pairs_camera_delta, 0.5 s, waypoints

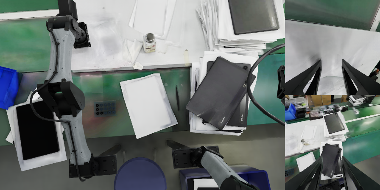R 322 -46 343, 15 -59 79, 98 19 -4, 46. L -273 -266 779, -4 -15 99, -16 -97 -15, 50. Camera 766, 0 -20 -98

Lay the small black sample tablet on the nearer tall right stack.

R: position x=+0 y=+0 z=+0 rotation rx=+0.1 ry=+0.0 rz=+0.0 grip=-1 | L: position x=+19 y=-3 z=+4 rotation rx=-0.4 ry=-0.3 rz=+4.4 grip=-1
